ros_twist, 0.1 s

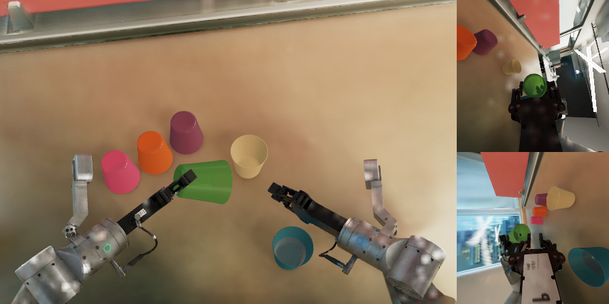R 462 -108 183, 71 65 -28, -12 -29 -95, 22. L 492 63 227, 58 -77 -25, -17 -41 89, 58. Camera 177 32 974, 43 -7 -90, -16 -99 0

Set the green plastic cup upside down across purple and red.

right_twist: {linear: {x: 0.112, y: -0.025, z: -0.050}, angular: {x: -1.21, y: -0.09, z: 0.12}}
right_gripper: {position: 0.022}
left_twist: {linear: {x: 0.124, y: 0.027, z: -0.006}, angular: {x: 1.08, y: 0.14, z: 0.15}}
left_gripper: {position: 0.042}
